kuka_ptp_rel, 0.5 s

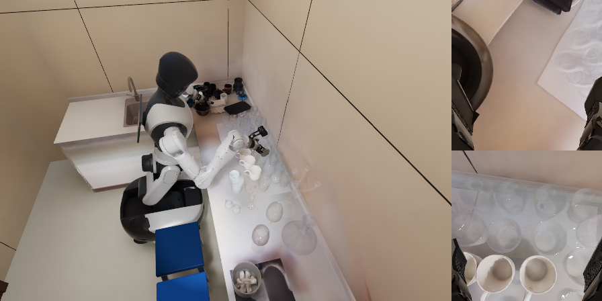R joints -53 -66 81 -113 -65 9 79, 558 -242 268, 82 12 -56, 16 -99 1, 121. L joints 103 -83 -138 -131 41 14 -76, 312 470 147, 72 7 -69, 52 -72 46, 110. Camera 95 -1186 1348, 15 66 -74, 98 -22 0

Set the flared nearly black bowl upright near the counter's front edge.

L: PTP_REL {A1 6.24, A2 8.04, A3 -6.33, A4 3.25, A5 -5.97, A6 15.56, A7 -1.80}
L: GRIP(94.9)
